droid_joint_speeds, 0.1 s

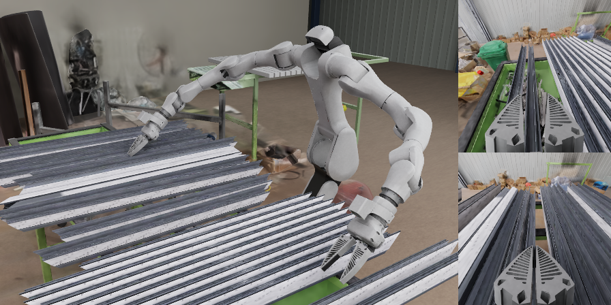R joints -1 -60 -101 -50 85 -10 21, 725 -492 170, 72 16 -67, 21 -98 0, 4. L joints 112 54 -52 -77 -40 31 -34, 385 785 226, 74 18 -65, 18 -98 -6, 63. Camera 1019 1682 955, -33 -88 -34, -94 35 0

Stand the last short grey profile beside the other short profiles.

[-0.02, -0.02, 0.00, 0.00, -0.01, 0.02, 0.02, 1.00, 0.00, 0.00, 0.00, 0.00, 0.00, 0.00, 0.00, 0.47]
